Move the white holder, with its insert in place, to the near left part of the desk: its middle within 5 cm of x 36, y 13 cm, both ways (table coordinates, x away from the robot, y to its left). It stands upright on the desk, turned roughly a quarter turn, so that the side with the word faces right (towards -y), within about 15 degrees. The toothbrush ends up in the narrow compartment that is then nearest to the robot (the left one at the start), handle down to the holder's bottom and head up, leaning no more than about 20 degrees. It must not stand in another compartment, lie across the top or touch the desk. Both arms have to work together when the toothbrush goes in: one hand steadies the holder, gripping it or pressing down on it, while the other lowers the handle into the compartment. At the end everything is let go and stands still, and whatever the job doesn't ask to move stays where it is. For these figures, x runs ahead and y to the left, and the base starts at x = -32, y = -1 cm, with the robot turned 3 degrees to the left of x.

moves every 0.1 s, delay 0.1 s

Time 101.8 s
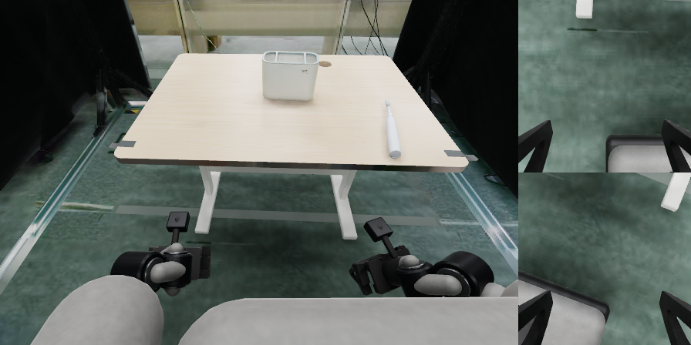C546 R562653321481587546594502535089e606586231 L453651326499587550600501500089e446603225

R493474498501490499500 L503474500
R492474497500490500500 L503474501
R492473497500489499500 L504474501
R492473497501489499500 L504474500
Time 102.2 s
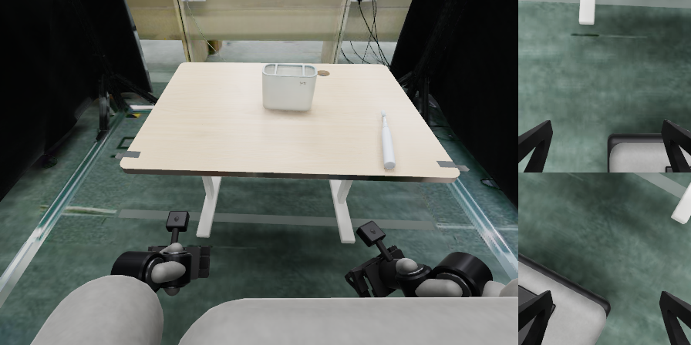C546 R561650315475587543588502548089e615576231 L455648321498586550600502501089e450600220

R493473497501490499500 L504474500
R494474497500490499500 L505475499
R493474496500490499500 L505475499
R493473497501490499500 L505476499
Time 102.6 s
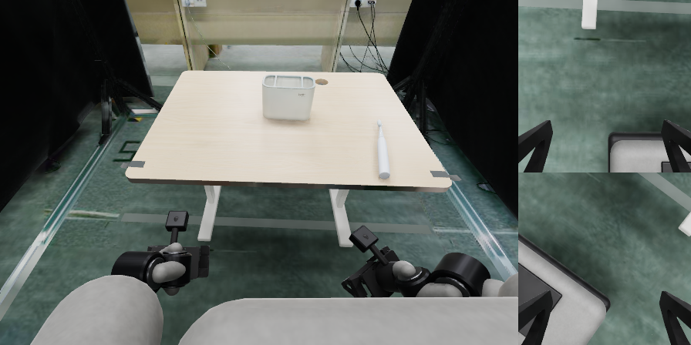C546 R556653313470587540581502559089e615574235 L452651323498586550600502500089e448603221

R494474496501490500500 L505475499
R495473497501489499500 L506476499
R495474495500489499500 L505476499
R494473494500490500500e510454523 L506475499e491479503
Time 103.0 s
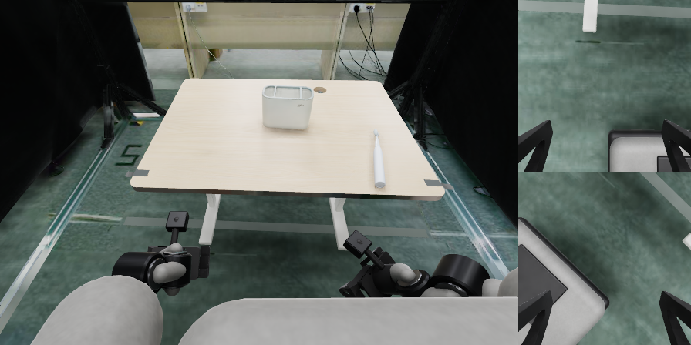C546 R551655309464586535572502569089e616571238 L453652322499586550600501499089e447604220

R500474500502490498500 L502477500
R498474498502490499500 L500475501
R495475492500490500500 L500474501
R496475493500490499500 L501474501
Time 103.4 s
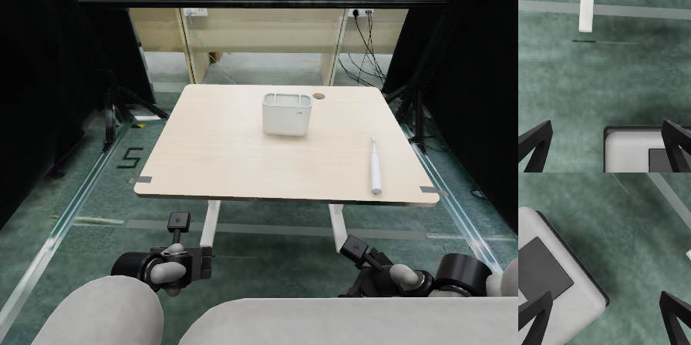C545 R555654308459586530561501579089e626565246 L460652322500587549600500501089e452604221

R496474495500490499500 L501474501
R496473494500491499500 L502474501
R496474493501491499500 L502474501
R497474494501490500500 L503474501
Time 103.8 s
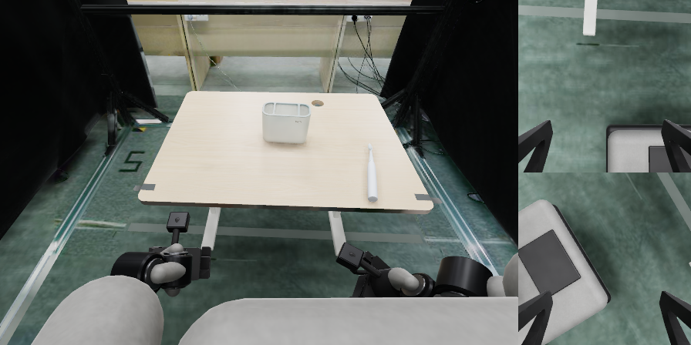C547 R548656304456586524550501586089e621563247 L454653321498587550600501501089e447605220

R497474493500490500500e502464508 L503474501
R497474492500490499500 L504474500
R499474495501490499500 L503474501
R499473497502490499500 L502474501
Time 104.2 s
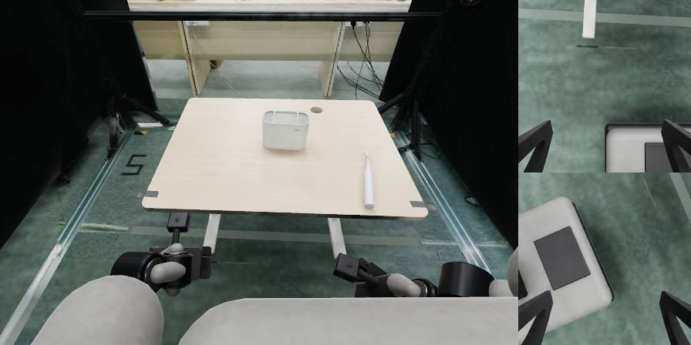C546 R547659298452586518539502592089e622564247 L455657320500587550600500500089e448608219

R498475493501490499500 L502474501
R495474492500490500500 L502473501
R496474491500490500500e499467506 L502473501
R496475490500490500500e499466507 L502473501
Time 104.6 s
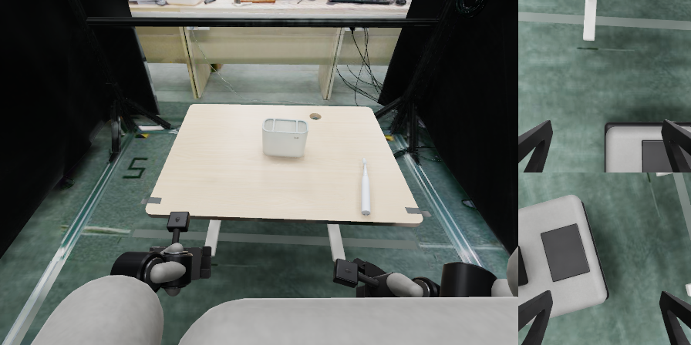C546 R546654298451586512526501597089e623557250 L456652323500587550600500500089e447603223

R500473498502490499500 L507473506500506499500
R498472502503490499500 L512472511501511498500
R502478498499486500500 L518478516502517497500
R509484502499482501500 L519485518502520498500
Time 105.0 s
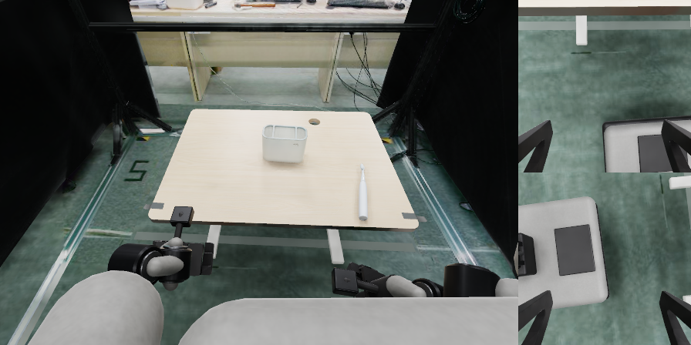C546 R548651295449586505511501599089e627553252 L463648326506586550600498490089e446601226

R519490512500481501500 L521490519502521498500e474484524
R524495516500481501500 L519491519502520498500e476483526
R523496517500481501500e498491509 L519490519502520498500
R521495517500481501500e497496510 L519490519501521498500
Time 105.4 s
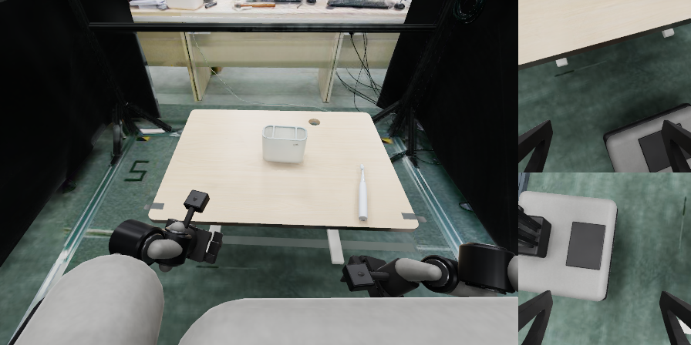C546 R553648297446584490487503599089e628548254 L470645333521584549594496466089e435595234

R518491521501480502500 L518490519502520498500
R517491524502480503500 L517489520502520498500
R519494519500481502500 L518489519502520498500
R518495517499481502500 L516488521503520499500
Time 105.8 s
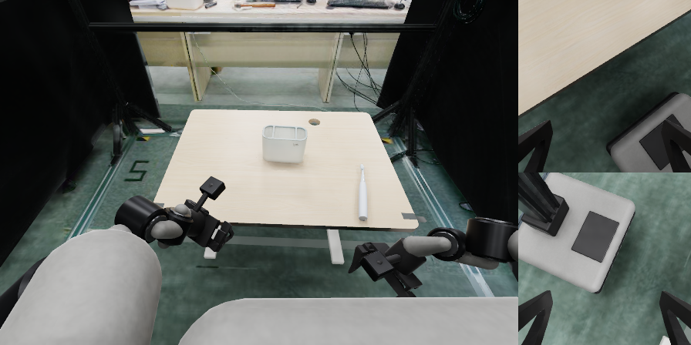C546 R562647302449581472457504590089e627550258 L479641341540582541578493438089e425584248

R517494519500481503500 L517488521503520499500e491473533
R517494519501481503500 L517489520502520498500e496477532
R517494518500481502500 L516487521502520498500
R517494519500481502500 L517487522503520498500
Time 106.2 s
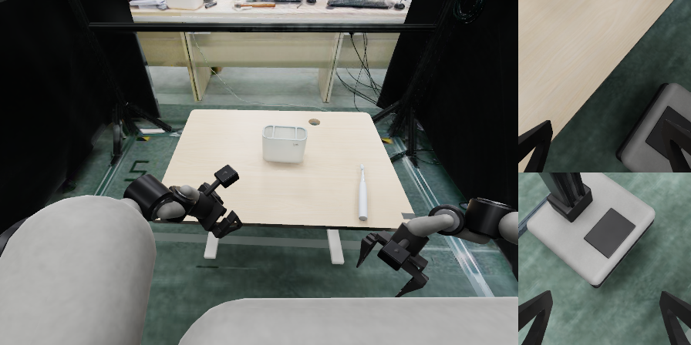C546 R570646307456578456433504574089e624559262 L486638348553580530557492418089e423575261

R515493520500482503500 L523487520503520497500
R514492520500482504500 L523488519502520497500
R511492518501485503500e484501529 L522487520502520497500
R509493517501488503500e485484535 L523487520502520497500
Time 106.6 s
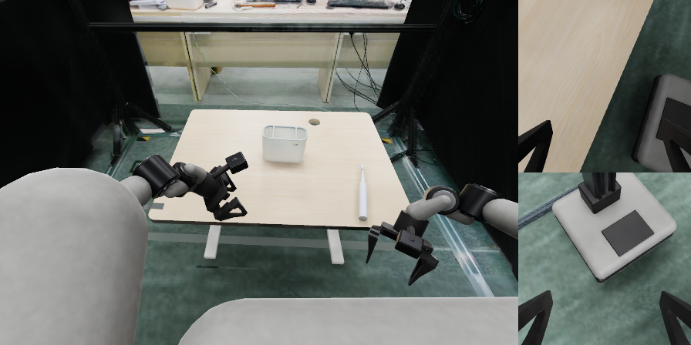C546 R577645312467576444416502554089e618567269 L492634356562577516532494406089e426573271

R504492513501493502500 L524488519502520497500
R501491513 L524488518502521497500
R498494507 L524488518502521496500
R500497503e498486508 L523488517502519497500
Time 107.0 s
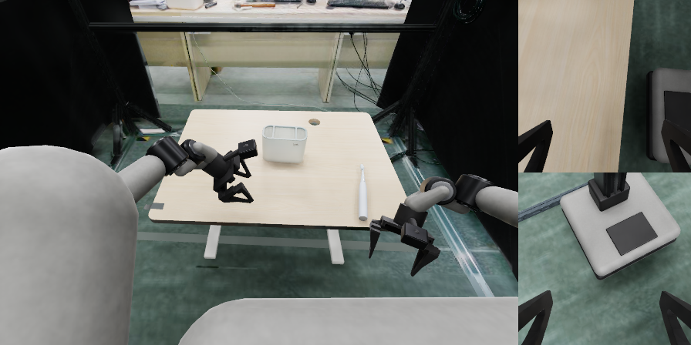C546 R579644315470576442412501547089e615563277 L499630364567574499504495400089e433573281

R499497502e497484510 L518492510501512498500
R500495506 L516493508501510498500
R500496506 L514495507501511498500
L512496507501510499500
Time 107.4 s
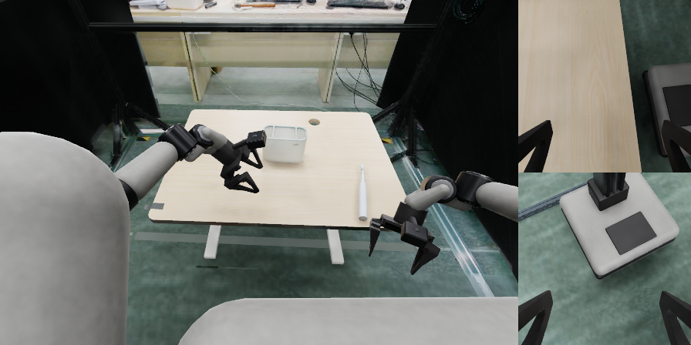C546 R579643316469576442412500547089e614560279 L505628368568572488486497401089e441573289

Re496485510 L512492508501509499500
Re495482512 L508493506501506499500
R503497503 L507496504500505499500
R501496504 L506497503500505500500e509489511
